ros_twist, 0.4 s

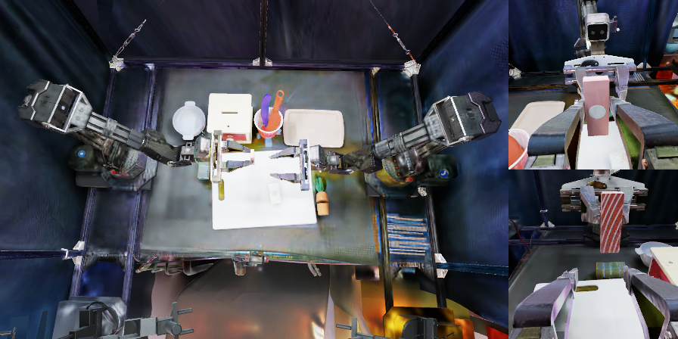R -45 -40 200, -4 100 -3, 100 4 0, 47. L -31 29 240, 2 -100 1, -100 -2 0, 24. Camera -285 1 1036, 26 2 -96, 3 -100 -1

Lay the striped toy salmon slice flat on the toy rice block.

right_twist: {linear: {x: -0.002, y: 0.000, z: -0.001}, angular: {x: 0.01, y: -0.01, z: -0.01}}
right_gripper: {position: 0.046}
left_twist: {linear: {x: 0.000, y: -0.002, z: 0.004}, angular: {x: 0.00, y: 0.00, z: 0.00}}
left_gripper: {position: 0.000}
